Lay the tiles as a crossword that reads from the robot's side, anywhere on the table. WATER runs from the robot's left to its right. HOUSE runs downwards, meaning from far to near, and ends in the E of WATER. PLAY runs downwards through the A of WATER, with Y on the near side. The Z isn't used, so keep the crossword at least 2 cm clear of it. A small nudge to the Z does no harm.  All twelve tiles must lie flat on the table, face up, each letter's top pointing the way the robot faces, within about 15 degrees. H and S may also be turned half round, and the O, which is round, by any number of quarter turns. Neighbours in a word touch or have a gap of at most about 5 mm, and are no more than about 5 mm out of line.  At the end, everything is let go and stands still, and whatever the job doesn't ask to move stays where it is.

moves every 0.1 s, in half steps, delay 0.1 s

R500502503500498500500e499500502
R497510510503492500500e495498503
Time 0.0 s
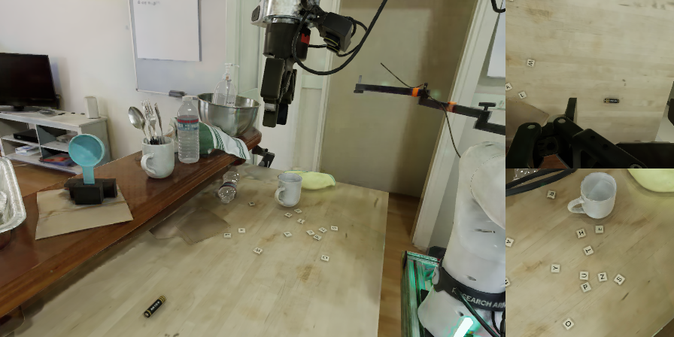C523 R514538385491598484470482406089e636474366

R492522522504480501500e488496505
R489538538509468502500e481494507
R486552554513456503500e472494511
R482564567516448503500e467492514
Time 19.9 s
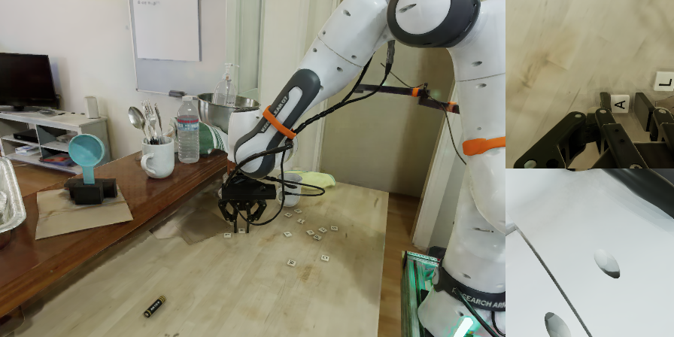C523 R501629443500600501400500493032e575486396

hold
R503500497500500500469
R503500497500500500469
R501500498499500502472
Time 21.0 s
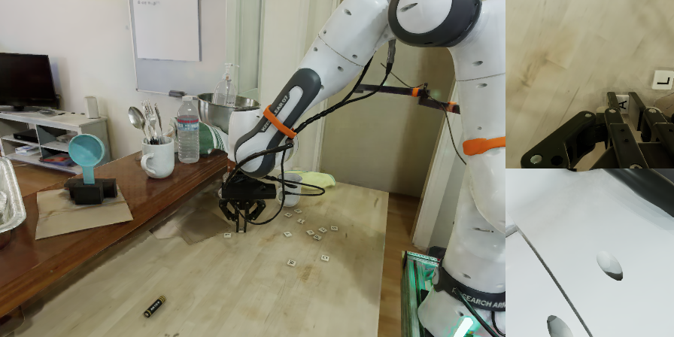C523 R501628443499600501400499493017e576486396

R526456482497450497490
R536470476498442496490
R547480469498438496490
R554484468498438496490
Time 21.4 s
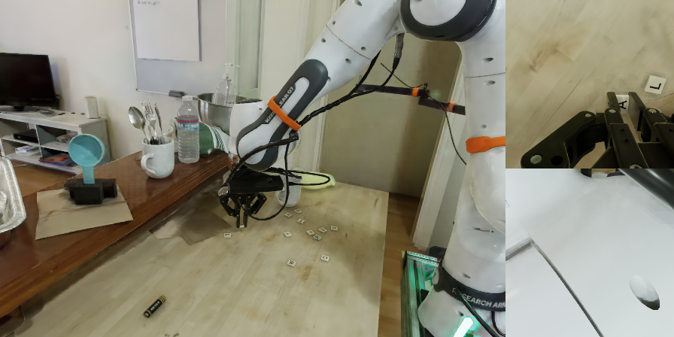C523 R502624441498600500404498473017e580483394

R556486469501436496490
R556484472503436497490
R555484473503436500490
R551484475503436500490
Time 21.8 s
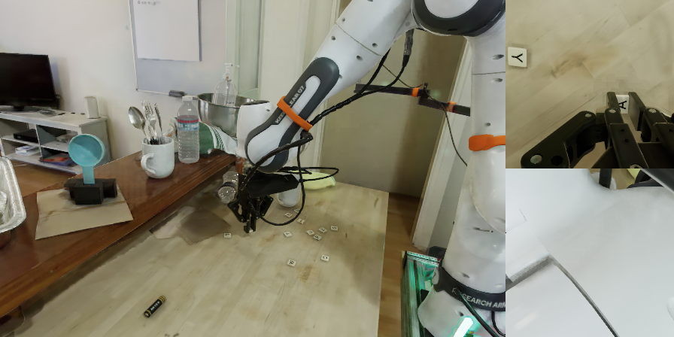C523 R508624436500600498415499447017e583481393

R551484478504434501490
R548484478504434501490
R547484479504434501490
R547484479504436501490
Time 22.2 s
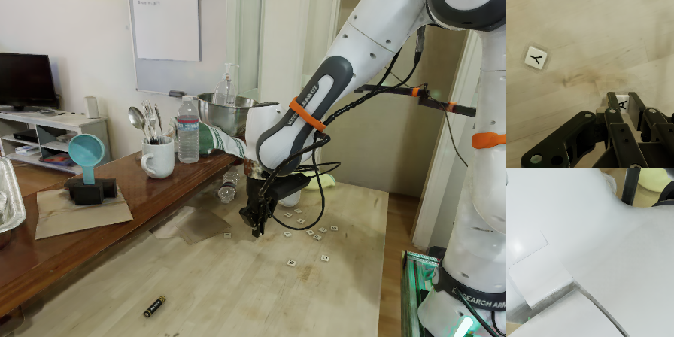C523 R514624432500600498435498424017e587479391

R544484483504436501490
R544484483504434501490
R541484483504434501490
R540484484504434501490
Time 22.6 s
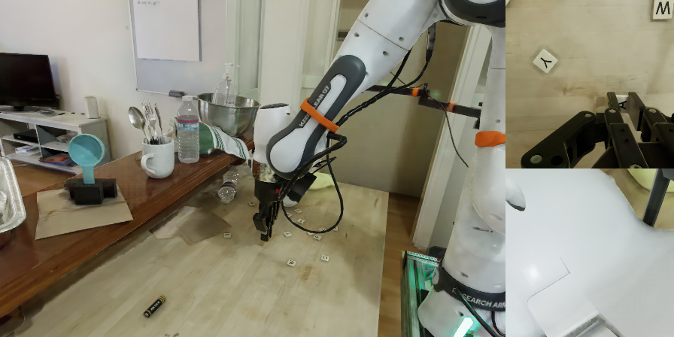C523 R519624427500600497459498409017e591477389

R539484486506436502490
R537484487506436502490
R535486487506434502490
R533486489504434501490
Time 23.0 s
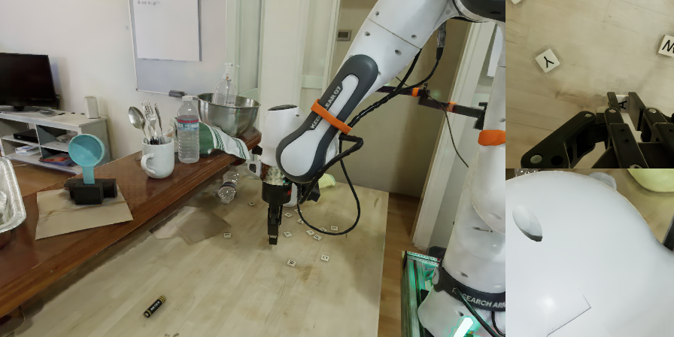C523 R523624424500600498488498401017e594476386

R532486491504434501490
R531484492506436502490
R529484491506436502490
R529484491506434502490
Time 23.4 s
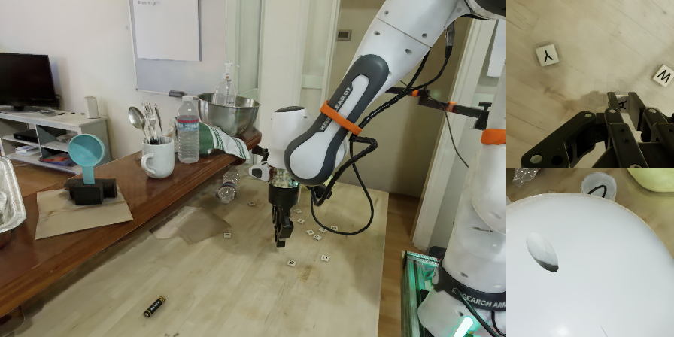C523 R527624421501600498517497402017e597475385

R526484491506434502490
R523484491506434502490
R521486491503434503490
R521488491503434503490
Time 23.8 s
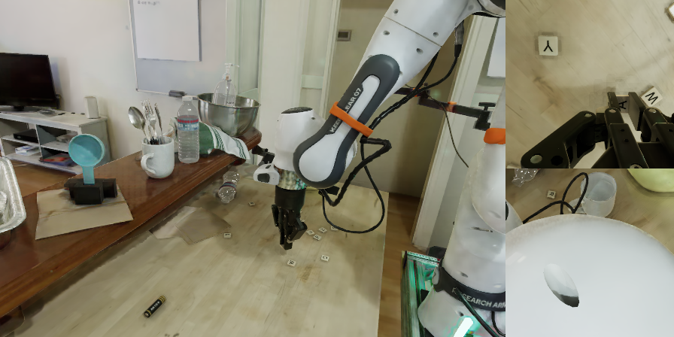C523 R531624419501600498545498411017e600474383

R518490492503434503490
R518492492505436504490
R516494493505436504490
R516494493505436504490
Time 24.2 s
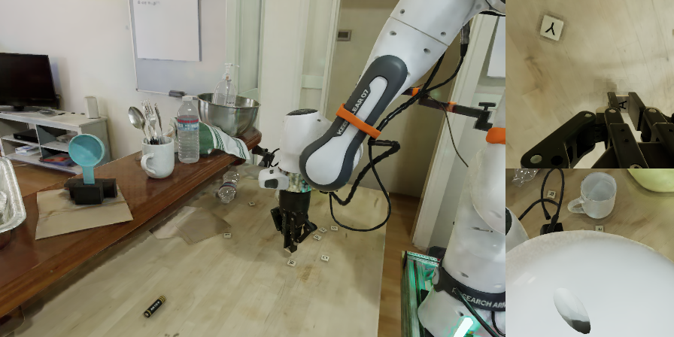C523 R533624417501600498569498428017e602473382

R515494497503436503490
R514492499503436503490
R509496502503452503490
R505500507505468504490
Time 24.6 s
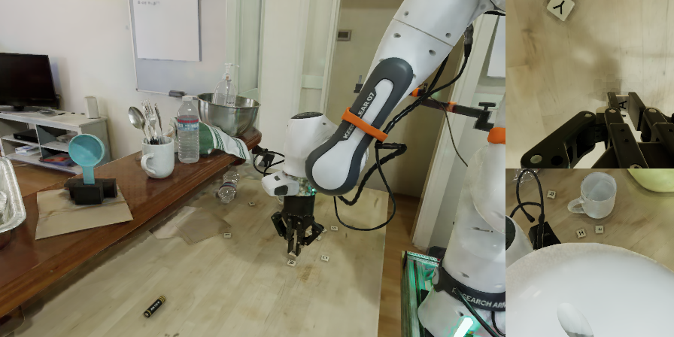C523 R536625415501600498587498450017e603473381

R502504507505482504490
R501506508504488501490
R499506510504490501490
R497504510504492501490
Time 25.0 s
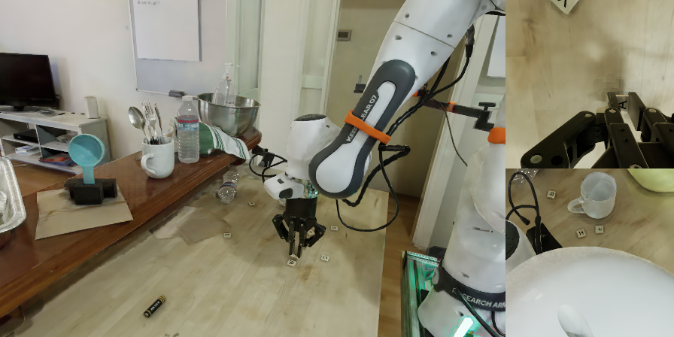C523 R536626414501600498590499457017e603473381

R497502510503492500490
R497500510503492500490
R497498510503492500490
R497498510503492500490
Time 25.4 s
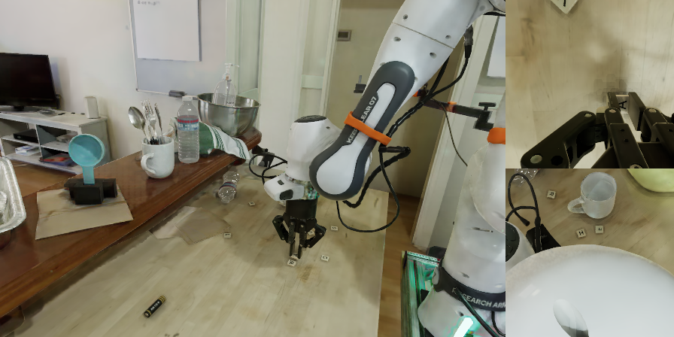C523 R537627414501600499590499457017e602473381

R495498509502494501490
R495498509
R495498506
R496498505
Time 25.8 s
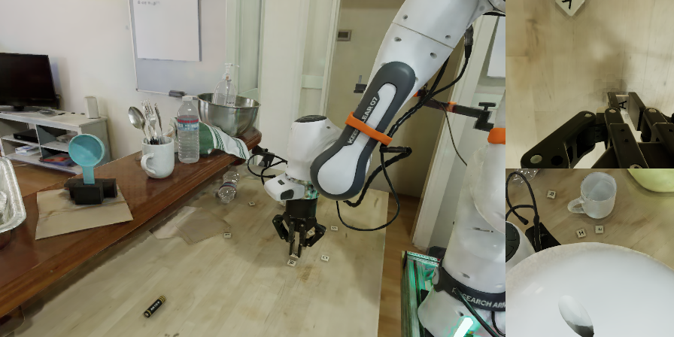C523 R537626415500600500592500460017e602473382

R496500502
hold
hold
hold
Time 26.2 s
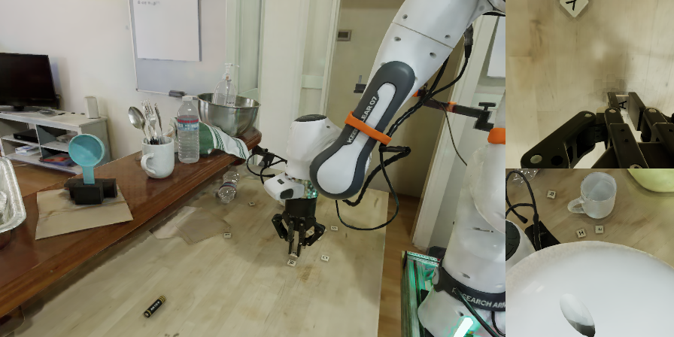C523 R536626416500600500592500460017e602473382

hold
R500506500
R498512499
R498512499
R500512497
R500512494
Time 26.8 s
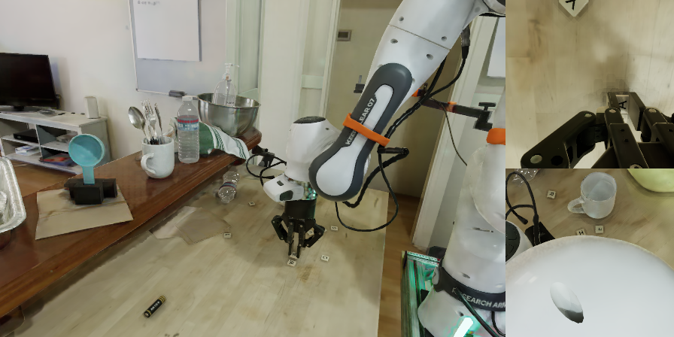C523 R536628416500600500592499460017e601474382

R500508494
R498504496
hold
hold
